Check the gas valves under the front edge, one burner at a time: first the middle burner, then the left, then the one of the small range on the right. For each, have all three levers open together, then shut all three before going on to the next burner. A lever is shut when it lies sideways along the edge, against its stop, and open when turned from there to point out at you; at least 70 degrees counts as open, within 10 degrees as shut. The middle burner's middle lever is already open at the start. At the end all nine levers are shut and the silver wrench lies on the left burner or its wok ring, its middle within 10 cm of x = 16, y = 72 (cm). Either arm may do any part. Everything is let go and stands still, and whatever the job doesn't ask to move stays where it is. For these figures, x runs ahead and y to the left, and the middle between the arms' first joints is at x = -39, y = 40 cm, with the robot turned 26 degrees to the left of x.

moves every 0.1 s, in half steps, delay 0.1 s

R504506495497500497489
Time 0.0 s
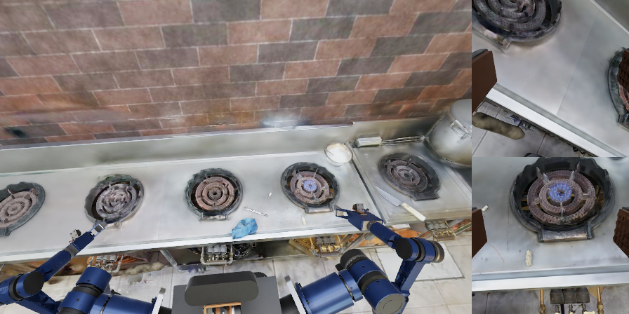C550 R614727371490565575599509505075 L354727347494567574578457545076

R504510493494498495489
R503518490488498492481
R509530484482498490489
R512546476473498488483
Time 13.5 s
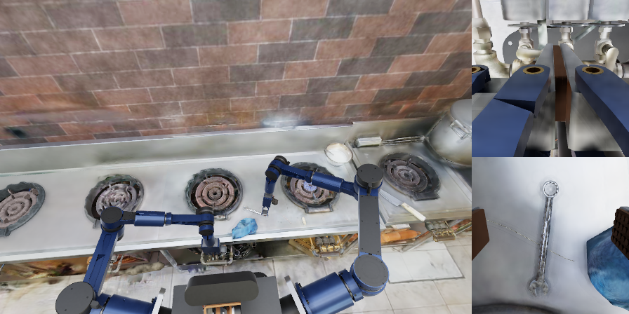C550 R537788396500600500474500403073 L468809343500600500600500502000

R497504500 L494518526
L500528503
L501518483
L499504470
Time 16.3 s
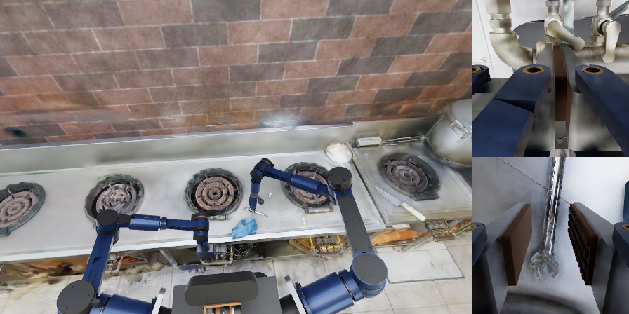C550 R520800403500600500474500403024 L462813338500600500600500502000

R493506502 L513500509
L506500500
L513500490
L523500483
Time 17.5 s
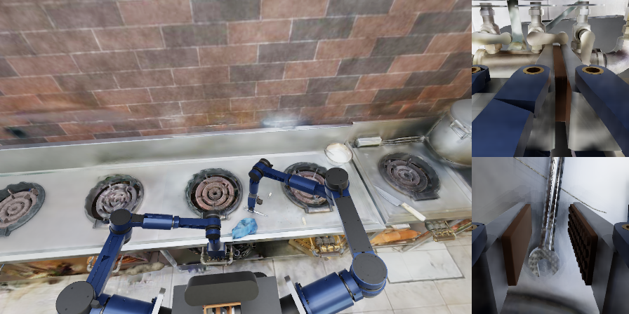C550 R519802404500600500474500403024 L474813339500600499600500502000

L529500491
L534500503
L531500510
L523500517
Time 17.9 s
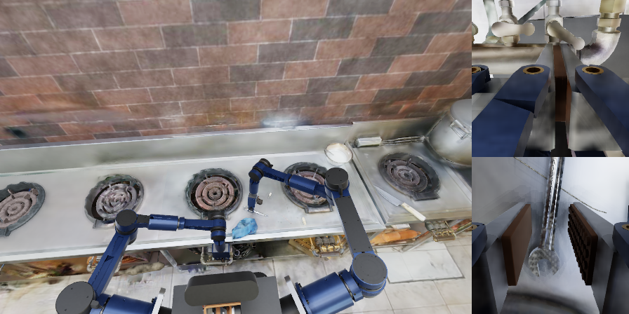C550 R519802404500600500474500403024 L480813338500600500600500502000

L513500509
L506500500
L498488496
L493476496
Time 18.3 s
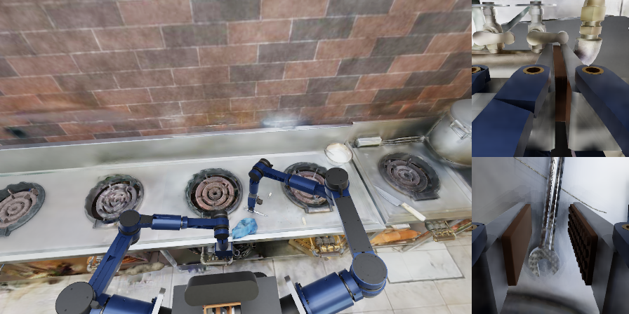C550 R519802404500600500474500403024 L483813339500600499600500502000

L494470495
L494468492
L495482496
L499496502
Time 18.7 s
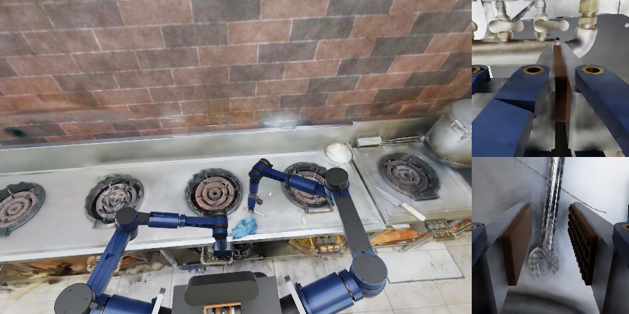C550 R519802404500600500474500403024 L482807338501600500600499501000

hold
hold
R497504500500504500500
R496508502500508500500
R496508502500508500500
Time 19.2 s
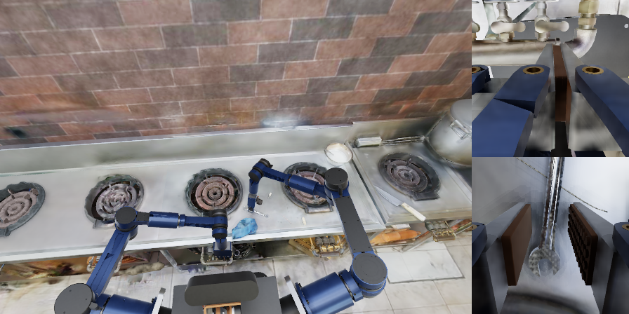C550 R519802404500600500473500404024 L482807338501600500600499501000

R496506502500508500500
R497504500
hold
R500502500500500500475
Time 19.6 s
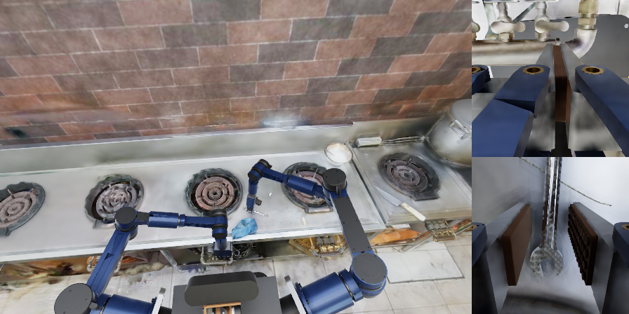C550 R518803404500600500469500405024 L482807338501600500600499501000

R500502500500500500475
R500500500500502500486
R500500500500500500493
R500500500500500500492
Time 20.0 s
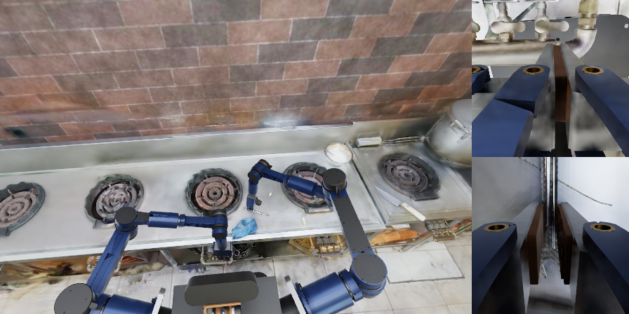C550 R518803404500600500468500405009 L482807338501600500600499501000

R500500500500500500492
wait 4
R500494503 L505490507500494497514
R502488501 L508480512498488496507
R502478501500502500492 L507470522498482493508
R502472501 L511462530498478490500
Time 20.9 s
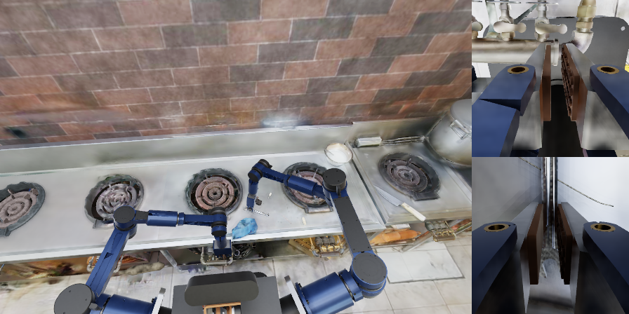C550 R518803405500600500468500405009 L482804340502600499600498508007

R503466503500480497492 L513458537496470489506
R504464501500460497492 L513456543496464486506
R507462498500436497492 L512460544495464485509
R515462497500416494492 L512466547493464484507
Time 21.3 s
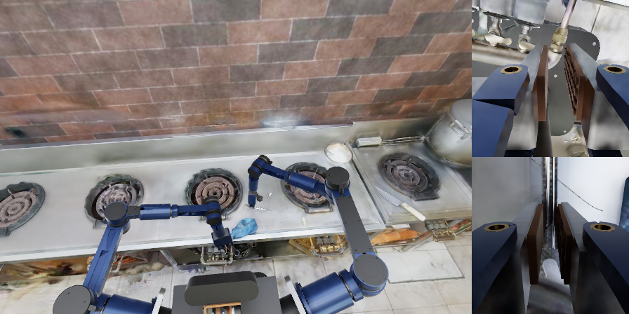C550 R519795405502600500490500400009 L486795348513599497594489532012

R514470499498414493492 L512470547493466484509
R515480497498414493492 L511472546493464484506
R514488496497414495492 L514476546492464485509
R515490495495414493492 L513480543492466485506
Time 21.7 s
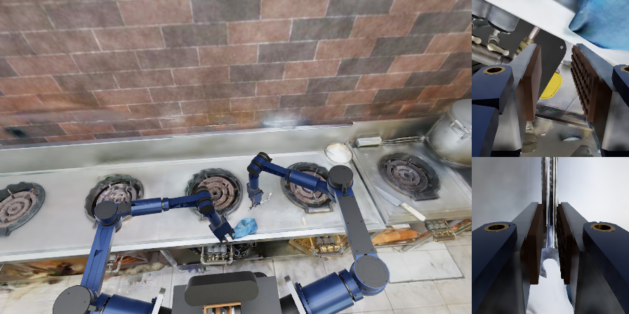C550 R522790404506600500555497417009 L489788358526597497580480557022

R515492495494416492492 L516480543491466482509
R514490496494414492493 L518480544491466482506
R513488498492414494493 L519484545490466484509
R514488496492414494492 L521484544490466484506
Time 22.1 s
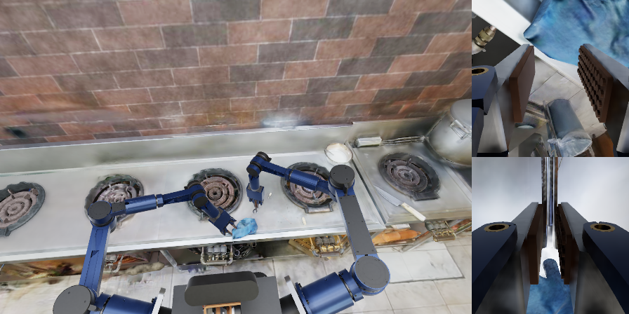C550 R526788403511599501595490471009 L494784367539592499559476577031

R515488497492414491492 L522486545489466482509
R514486499492414491492 L522488545490468481507
R511484499491414492492 L524490546490468481508
R511484496491414489492 L525490545490468481505
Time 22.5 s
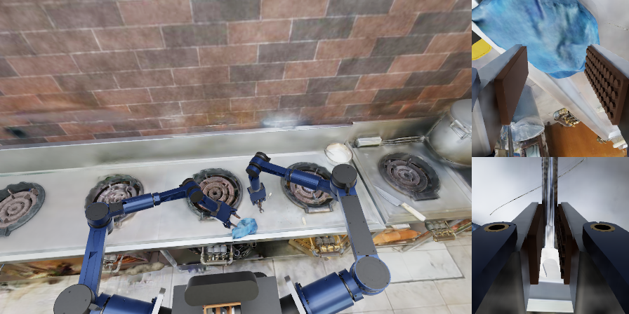C550 R529785402516599504591484539009 L499780377552586504534476591040

R513486498489414488492 L525494545489468482500
R511488499488416490493 L525496542487468481500
R510490501488416490492 L525494542488468480500
R513490500489416488493 L527496539488470480500
